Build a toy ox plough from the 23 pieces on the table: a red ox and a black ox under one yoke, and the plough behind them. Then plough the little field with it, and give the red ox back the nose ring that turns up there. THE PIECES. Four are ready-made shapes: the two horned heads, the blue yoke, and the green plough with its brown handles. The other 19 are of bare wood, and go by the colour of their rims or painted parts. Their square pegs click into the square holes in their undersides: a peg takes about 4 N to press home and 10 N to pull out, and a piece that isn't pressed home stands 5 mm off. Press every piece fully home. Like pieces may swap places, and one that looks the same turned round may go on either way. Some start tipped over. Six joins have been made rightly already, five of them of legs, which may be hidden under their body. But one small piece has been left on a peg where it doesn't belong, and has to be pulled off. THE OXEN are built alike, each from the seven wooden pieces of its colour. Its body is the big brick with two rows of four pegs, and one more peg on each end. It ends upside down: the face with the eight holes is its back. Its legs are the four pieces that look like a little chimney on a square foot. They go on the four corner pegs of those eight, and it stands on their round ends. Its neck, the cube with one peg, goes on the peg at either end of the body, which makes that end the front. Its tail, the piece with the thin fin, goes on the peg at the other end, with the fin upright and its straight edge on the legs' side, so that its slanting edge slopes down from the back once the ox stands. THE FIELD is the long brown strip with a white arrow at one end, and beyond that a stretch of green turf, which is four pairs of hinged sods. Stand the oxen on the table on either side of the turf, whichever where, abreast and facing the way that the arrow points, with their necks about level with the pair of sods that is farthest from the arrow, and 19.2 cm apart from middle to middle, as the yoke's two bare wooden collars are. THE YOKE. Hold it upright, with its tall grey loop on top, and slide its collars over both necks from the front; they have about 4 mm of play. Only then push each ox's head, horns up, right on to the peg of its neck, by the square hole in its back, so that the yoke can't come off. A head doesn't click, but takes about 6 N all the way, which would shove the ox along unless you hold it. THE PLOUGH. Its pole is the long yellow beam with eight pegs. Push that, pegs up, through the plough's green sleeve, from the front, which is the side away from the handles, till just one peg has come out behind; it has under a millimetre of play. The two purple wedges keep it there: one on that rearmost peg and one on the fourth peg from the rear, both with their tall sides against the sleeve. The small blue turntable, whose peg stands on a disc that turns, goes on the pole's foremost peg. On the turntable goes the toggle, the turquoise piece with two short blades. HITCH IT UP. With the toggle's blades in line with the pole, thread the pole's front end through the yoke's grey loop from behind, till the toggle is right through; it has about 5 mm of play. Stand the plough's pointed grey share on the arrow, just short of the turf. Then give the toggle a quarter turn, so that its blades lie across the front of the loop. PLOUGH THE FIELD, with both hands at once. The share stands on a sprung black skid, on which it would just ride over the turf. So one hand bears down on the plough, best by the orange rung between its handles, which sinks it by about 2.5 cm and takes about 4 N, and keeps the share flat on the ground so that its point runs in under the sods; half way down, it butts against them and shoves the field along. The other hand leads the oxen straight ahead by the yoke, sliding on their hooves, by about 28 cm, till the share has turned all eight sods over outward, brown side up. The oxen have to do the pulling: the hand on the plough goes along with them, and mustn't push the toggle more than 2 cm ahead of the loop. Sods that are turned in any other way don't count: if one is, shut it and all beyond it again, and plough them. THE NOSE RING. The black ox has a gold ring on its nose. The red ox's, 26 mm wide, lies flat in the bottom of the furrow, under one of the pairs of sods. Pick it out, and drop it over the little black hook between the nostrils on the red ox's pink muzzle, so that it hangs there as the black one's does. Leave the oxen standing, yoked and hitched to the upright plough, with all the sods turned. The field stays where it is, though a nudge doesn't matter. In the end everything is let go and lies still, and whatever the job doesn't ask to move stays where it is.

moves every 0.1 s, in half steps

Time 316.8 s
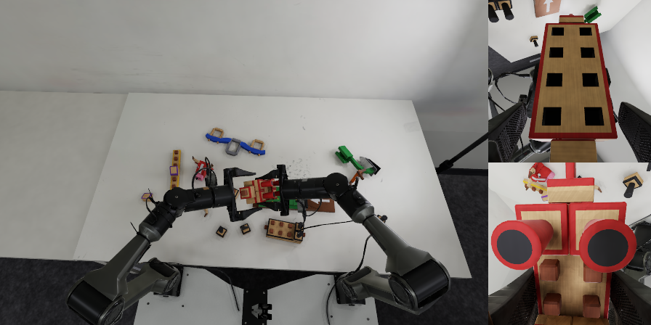C561 R507687331414548518505543410065 L505678329589536527487464592091

hold
L496500498
L495500497500502497500
L495502497
L496504498
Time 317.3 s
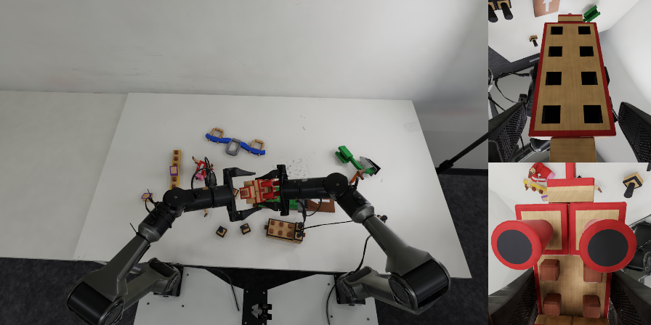C561 R507687331414548518505543410065 L505678329589536527487463592091

L497504497
L497504497
L497504497
L497504497
L499504496
L499504496
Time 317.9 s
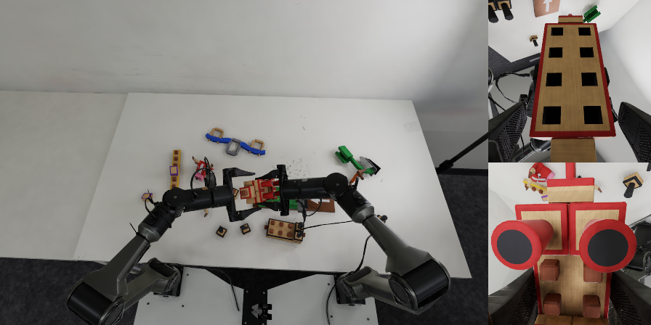C561 R507687331414548518505543410065 L505678329590535527487463592091

hold
hold
hold
hold
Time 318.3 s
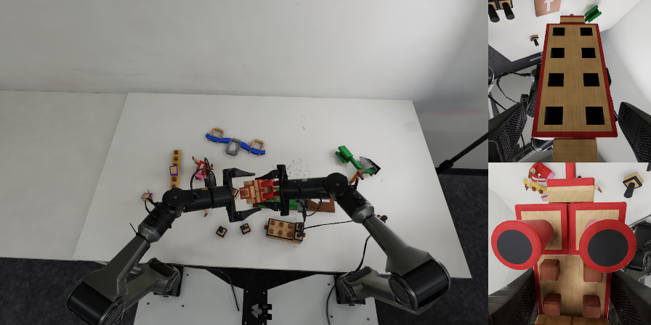C561 R507687331414548518505543410065 L505678329590535526487464592091

L500500500500500500460
L500500500500500500460
L500500500500500500460
L500500500500500500460
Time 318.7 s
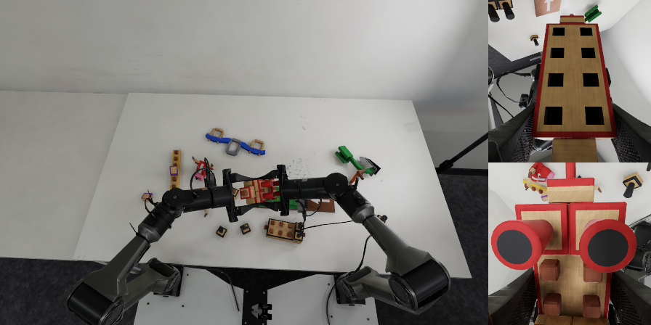C561 R507687331414548518505543410065 L505678329590535526487464592063

L500500500500500500460
L500500500500500500460
hold
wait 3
R500500500500500500514
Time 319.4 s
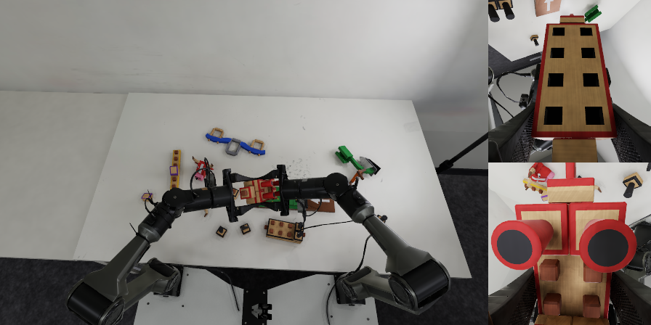C561 R506687331414548518505543410065 L505678329590535526487464592063

R500500500500500500508
R500500500500500500505
R503508500 L501496502
R503508500 L500496500
R502508499 L500496500
R502508499 L500496500
R502508499 L500494500
R502508499 L501494502
R502508499 L502496499
R502508499 L502496499
R502508499 L501496502
R502508499 L501496502
R500508497 L501496502
R502508499 L500496500
R502508499 L502496499
R502508499 L502494499
R502508499 L501496502
R502508499 L501496502
R526494494 L501494502
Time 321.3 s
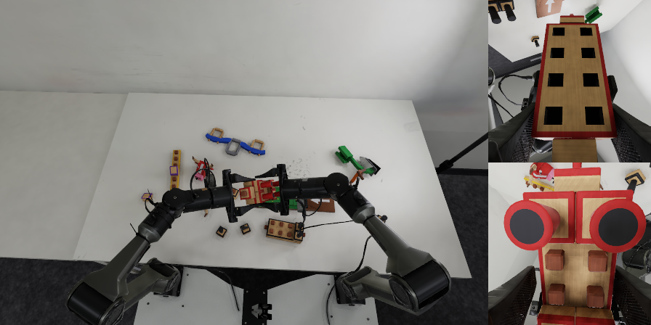C561 R507685331413547518505544410073 L505679329590536526487464592063

R554478489 L501496502
R546480490 L500496500
R555484491501502494500 L501494502
R566488495502506490500 L501496502
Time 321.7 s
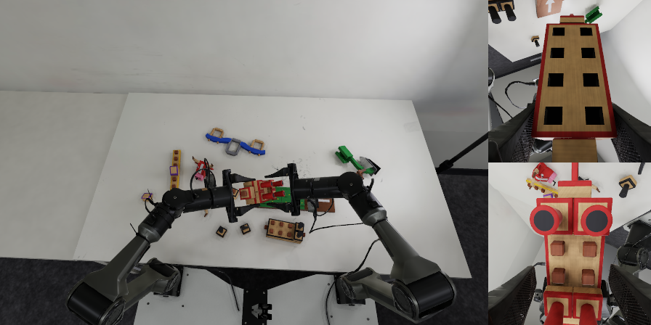C561 R515682329414548519506545411073 L505679328590536526487464592063

R579504504506510482500 L506496508514506504490
R581522513511514475500 L511496517523512509490
R567528515509512477500 L514496520526512510490
R568534513510514474500 L514496523527514511490
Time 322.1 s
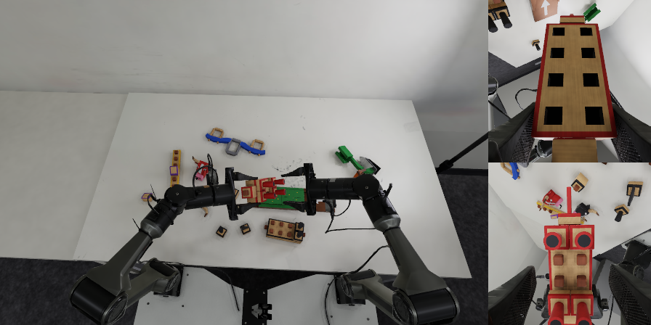C561 R527684331422556527505549413073 L506679330590537525494455589063

R574538514510514471500 L515498524530514511490
R571536514511514473500 L515496521530514511490
R574534514511514470500 L514498523530514511490
R580534514513514469500 L515498524531516513490
